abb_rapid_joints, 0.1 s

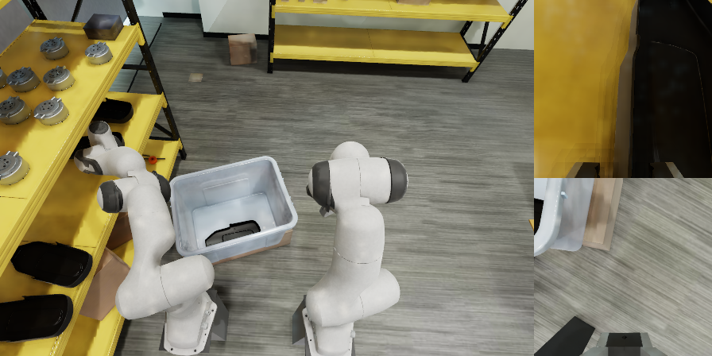R joints 18 25 -20 -146 38 166 -23, 422 -321 434, 0 0 -100, 51 -86 0, 0. L joints 25 77 27 -51 -18 148 -22, 647 800 445, 18 41 -89, 93 22 29, 31. Camera -164 -13 1559, 55 1 -84, 5 -100 2
T_ROB_R: MoveAbsJ [18.1,25.0,-20.3,-145.9,38.5,166.4,-23.5], vmax, fine, tool0;
T_ROB_R: g_MoveTo 0.0;
T_ROB_L: MoveAbsJ [24.6,77.3,26.8,-51.5,-17.7,147.7,-22.0], vmax, fine, tool0;
T_ROB_L: g_MoveTo 30.5;

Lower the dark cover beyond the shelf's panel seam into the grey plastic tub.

T_ROB_R: g_MoveTo 0.4;
T_ROB_L: MoveAbsJ [25.9,79.7,26.4,-47.0,-17.8,147.0,-22.2], vmax, fine, tool0;
T_ROB_L: g_MoveTo 30.4;
